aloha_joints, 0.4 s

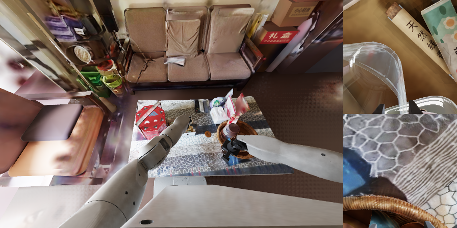R joints -38 -68 90 106 36 -3 52, 333 -327 211, -1 -1 -100, 67 75 -1, 33. L joints 34 -3 -56 -31 -55 9 46, 600 -65 81, 19 -7 -98, -89 40 -20, 17. Torso joints -313. Base. Camera 158 59 1035, 52 1 -86, -1 -100 -2
[0.594, -0.052, -0.971, -0.547, -0.954, 0.157, 0.804, 0.19, -0.665, -1.187, 1.568, 1.846, 0.636, -0.048, 0.906, 0.36, -0.313, 0.000, 0.000, 0.000]

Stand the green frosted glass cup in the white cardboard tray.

[0.595, -0.057, -0.969, -0.547, -0.954, 0.156, 0.814, 0.20, -0.665, -1.187, 1.568, 1.846, 0.636, -0.048, 0.906, 0.37, -0.313, 0.000, 0.000, 0.000]
